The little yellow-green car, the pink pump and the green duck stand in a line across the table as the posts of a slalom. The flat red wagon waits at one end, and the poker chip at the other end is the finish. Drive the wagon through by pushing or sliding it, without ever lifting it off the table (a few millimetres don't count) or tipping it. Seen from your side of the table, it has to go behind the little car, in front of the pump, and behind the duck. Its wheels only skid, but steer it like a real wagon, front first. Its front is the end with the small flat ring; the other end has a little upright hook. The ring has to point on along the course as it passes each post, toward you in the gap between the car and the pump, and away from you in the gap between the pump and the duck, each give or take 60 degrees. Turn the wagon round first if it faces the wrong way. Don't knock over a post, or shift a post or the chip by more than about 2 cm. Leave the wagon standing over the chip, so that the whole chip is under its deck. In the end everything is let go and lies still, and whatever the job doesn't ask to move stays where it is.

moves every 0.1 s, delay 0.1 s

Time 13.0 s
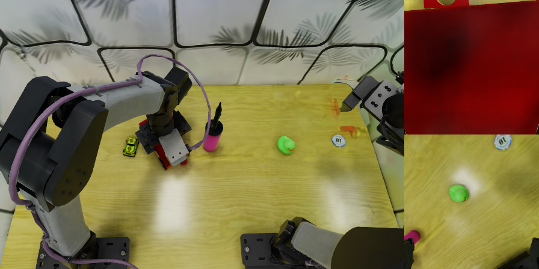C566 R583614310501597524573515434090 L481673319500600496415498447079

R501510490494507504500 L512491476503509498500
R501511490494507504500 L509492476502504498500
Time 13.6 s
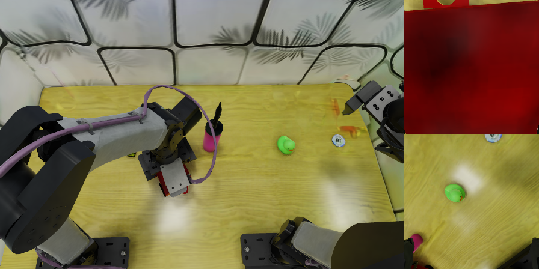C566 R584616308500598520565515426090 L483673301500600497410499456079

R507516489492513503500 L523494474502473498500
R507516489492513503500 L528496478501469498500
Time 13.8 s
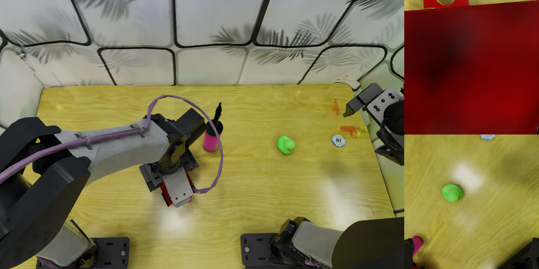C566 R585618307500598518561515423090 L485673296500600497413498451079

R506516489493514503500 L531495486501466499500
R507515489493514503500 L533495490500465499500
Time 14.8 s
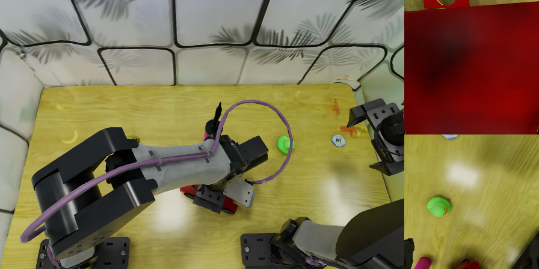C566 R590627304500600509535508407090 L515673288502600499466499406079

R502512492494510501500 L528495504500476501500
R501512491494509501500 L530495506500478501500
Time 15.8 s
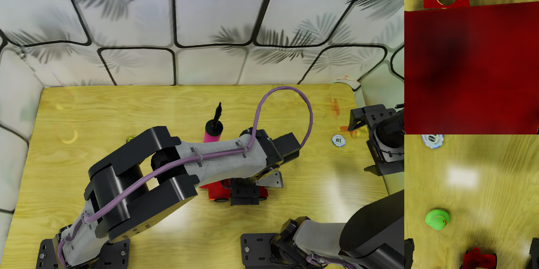C566 R592632303500600505519504402090 L530673291502600498504498400080

R499513492493508501500 L506501501501495503508
R499511492494507501500 L504500502501496503500
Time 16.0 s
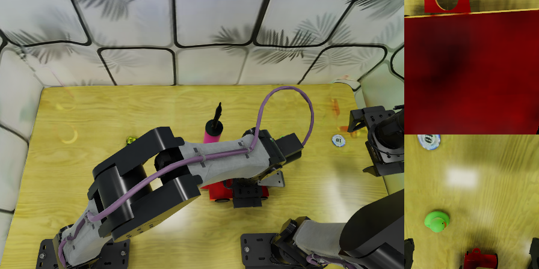C566 R592633303501600504516504401090 L531673291501600498507498400089

R499509492494505501500 L504498502502497502500
R498506492495503501500 L504496503502498501500
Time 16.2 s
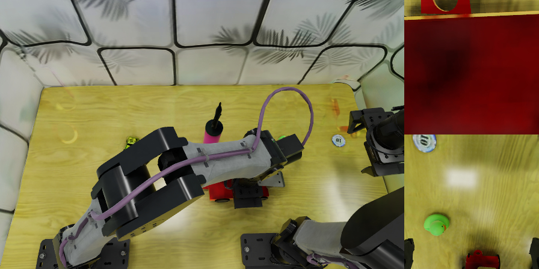C566 R593635303501600503513502401090 L531674291500600498508498400089

R498505492495502502500 L504495503
R497505492495501502500 L504495503
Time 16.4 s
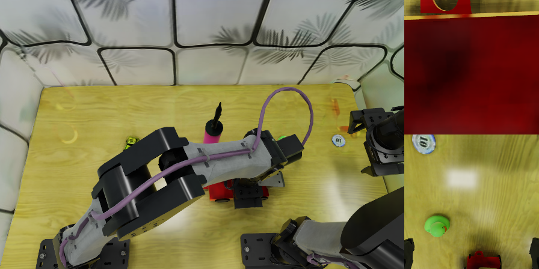C566 R593635303501600503512502401090 L531674290500600497508498400089

R497505492495501502500 L504495503
R497504493496500502500 L504496503
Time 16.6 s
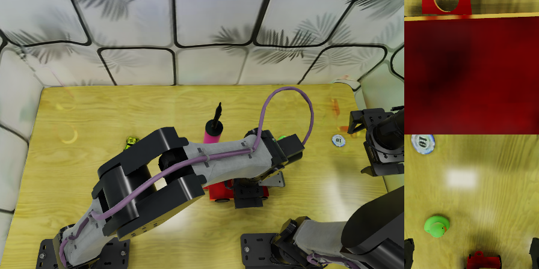C566 R593635303501600502512502401090 L532674291500600498509498400089

R497502493497500501500 L501499502
R497501495
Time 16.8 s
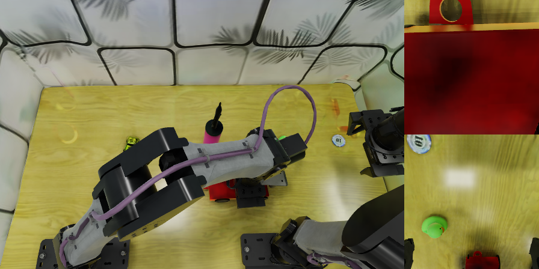C566 R593636302500600500512500401090 L533673291501600498509498400089

R498500497 L499501500
R499499498
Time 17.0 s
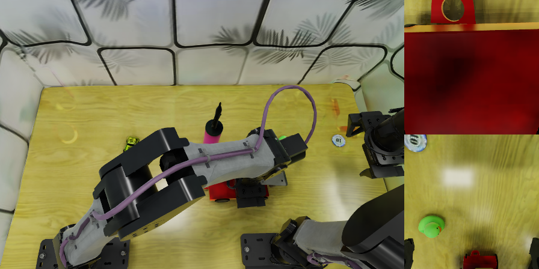C566 R592636301500600499512499401090 L532673291500600499510499400089

hold
hold
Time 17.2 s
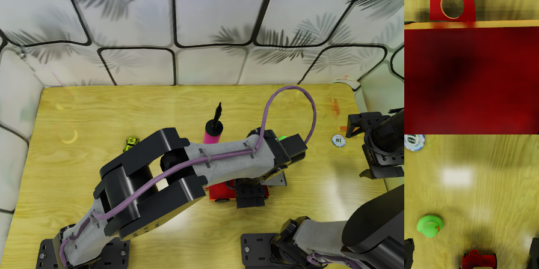C566 R592636301499600498512498401090 L532673291499600499510499400089

L502485501501500498500
L502470501501500496500
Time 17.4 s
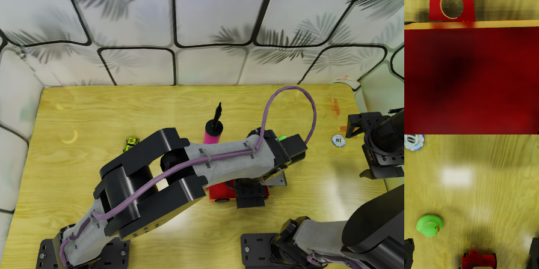C566 R592636301499600498512498401090 L532673291499600499510499400089

L502461501502500495500
L501450500502500495500
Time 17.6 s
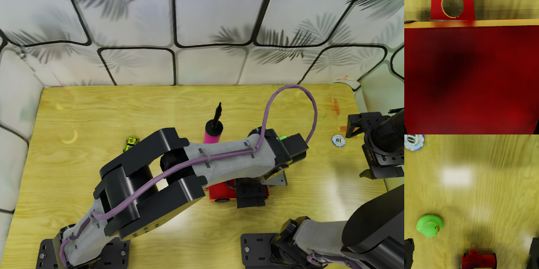C566 R592636301499600498512498401090 L532672291499600499510499400089

L501442500502500495500
L501445501501500498500
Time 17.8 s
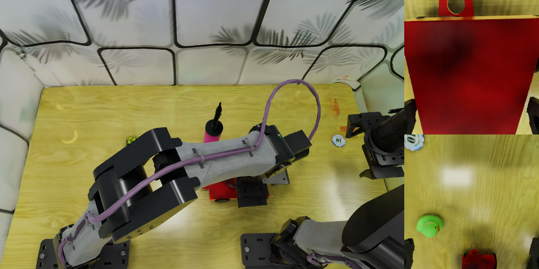C566 R592636301499600498512498401090 L532666291500600499510499400089

L499451500499500501500
L485457496499500503500
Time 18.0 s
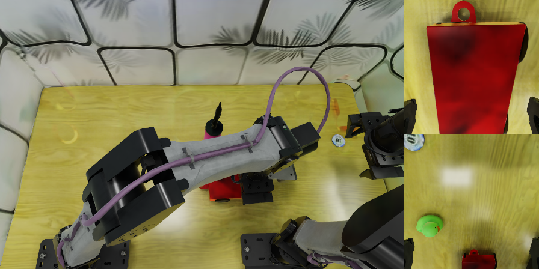C566 R592636301499600498512498401090 L534658292502600500510500400089

L471460493498500503500
L464466491498500503500
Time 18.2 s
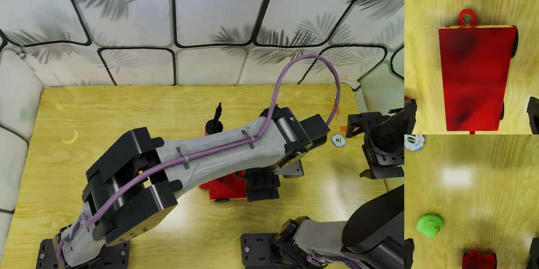C566 R592636301500600498512499401090 L534653292501600500510500400089

R491500499 L458467492
R483501497 L455471495
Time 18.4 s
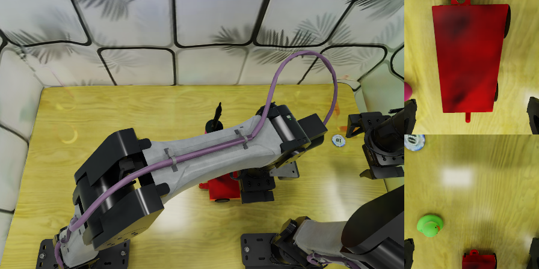C566 R592636301500600499512499401090 L529649290499600499510499400089

R478501496 L454478496
R470501495 L454482497
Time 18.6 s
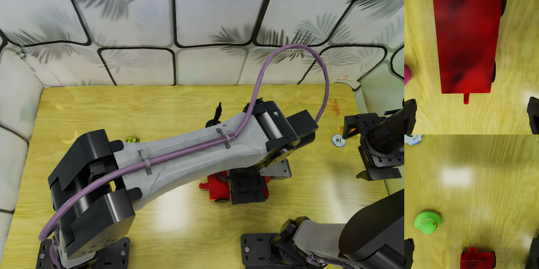C566 R589636300500600499513499401090 L522645289499600499511499401089

R464502494 L454484497
R462503493499503501500 L456486496
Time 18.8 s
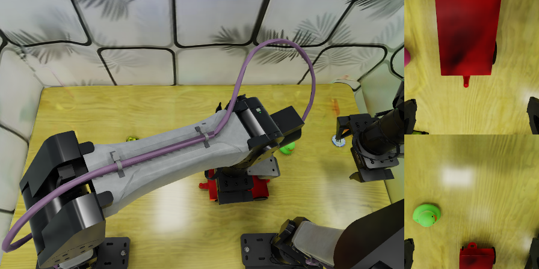C566 R584636300500600499514499401090 L516643288498600498511499401089

R461503492499504501500 L456486497501502498500
R460504491499505501500 L456488496501503498500
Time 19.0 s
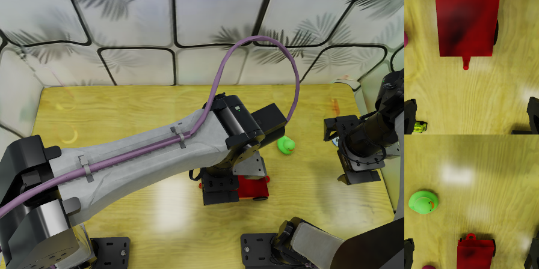C566 R577636299500600500515500401090 L509641288498600498512498401089

R461505491498505501500 L456490496500503499500
R461505490498505501500 L454491496
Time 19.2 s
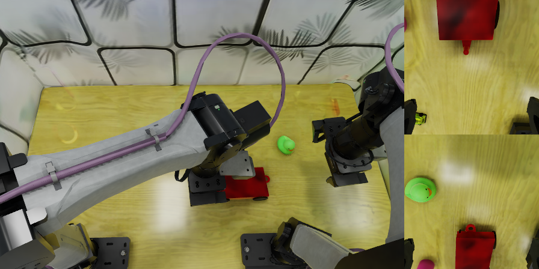C566 R571637297500600500516500401090 L502640287499600498512499401089

R461506491498506501500 L454492496
R462506491498506501500 L455494495
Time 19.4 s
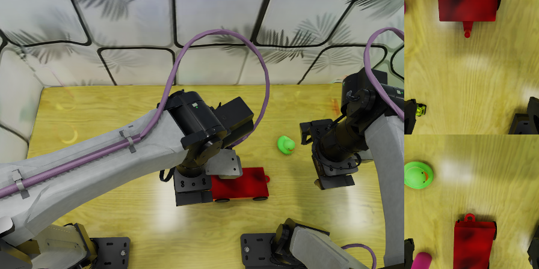C566 R564638296500600500517500401090 L496638287499600498512499401089

R461507491499507500500 L454494494500503499500
R461509491499508500500 L453495494500503499500
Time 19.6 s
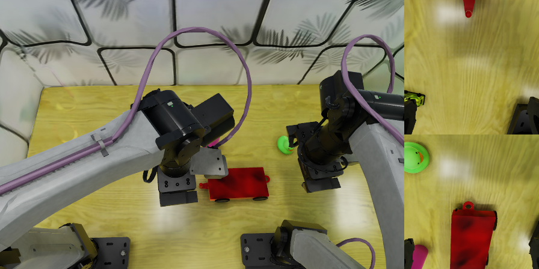C566 R557638295500600500518500402090 L489638287499600499512499401089

R463510492499508500500 L454496493500503499500
R464512494499508500500 L454496493500504499500
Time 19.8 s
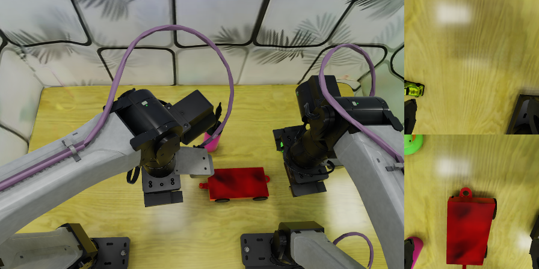C566 R550640293500600499518499402090 L482637287500600499513499401089

R465514497500508500500 L456497492500505500500
R467514498500508500500 L458499492500505500500
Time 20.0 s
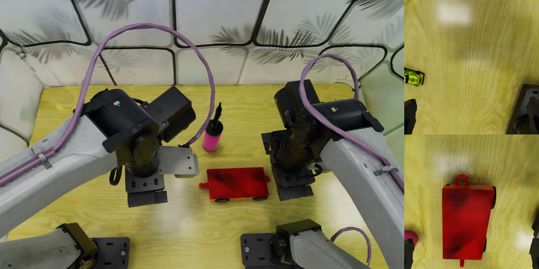C566 R544641291500600498518498402090 L475636287500600500514500401089

R477511500500508500500 L469500492499505500500
R483514503500508500500 L481501493499505500500
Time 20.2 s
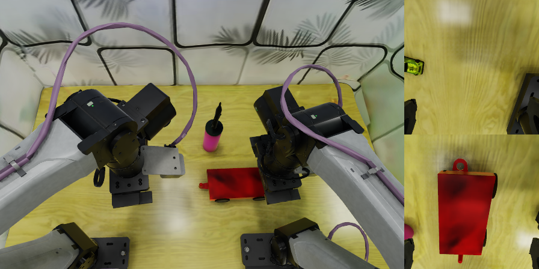C566 R539643290500600498518498402090 L469635286500600500514500401089

R487516503500507500500 L491502494499505500500
R488518502500505500500 L495503495499504500500
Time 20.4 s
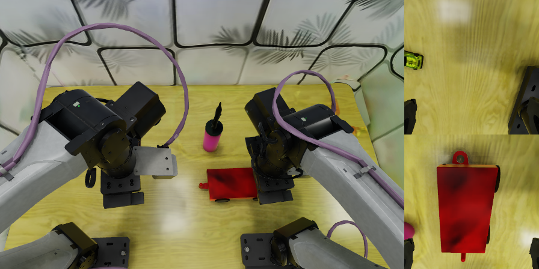C566 R537645290500600499514499401090 L467635286500600500512500401089

R489515503500503500500 L496503495
R490513503 L496502495
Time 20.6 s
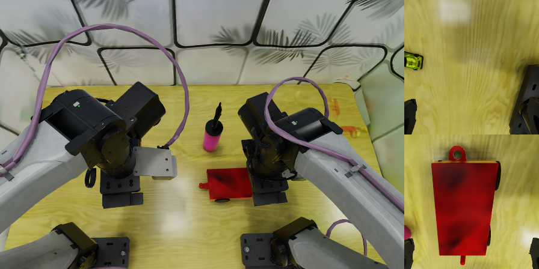C566 R535647290500600498513498401090 L467635286500600500511500401089

R491511503 L496502495
R492511502 L496502496
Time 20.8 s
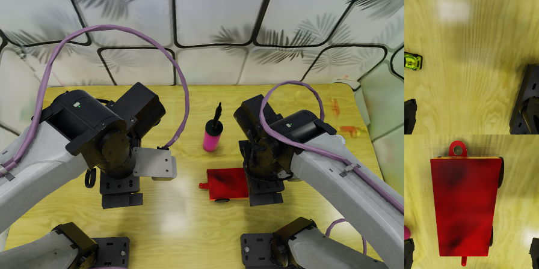C566 R534649290500600499513499401090 L467635285499600499510499401089

R493511502 L498500497
R494511502
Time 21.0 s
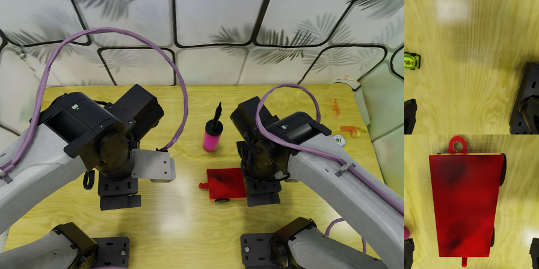C566 R533650290500600499513499401090 L466636285499600499510499400089

R495509501
R496506501
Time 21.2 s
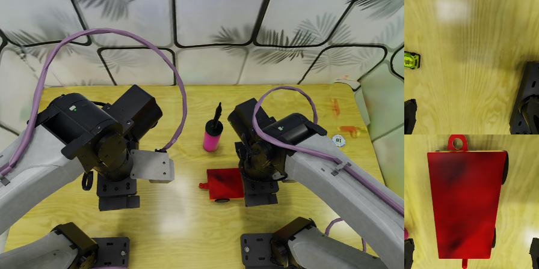C566 R532651290500600499512499401090 L466635285499600499509499400089

R497504501
R498504501
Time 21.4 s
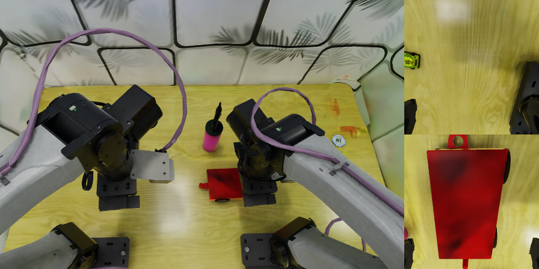C566 R532652290500600500512500401090 L466635285499600499509499400089

R499504500
R499504500
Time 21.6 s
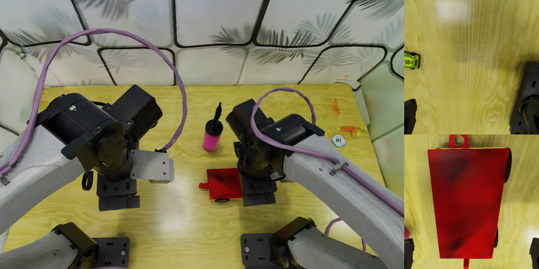C566 R532652290499600500512500401090 L466635285499600499509499400089

R499503500
hold
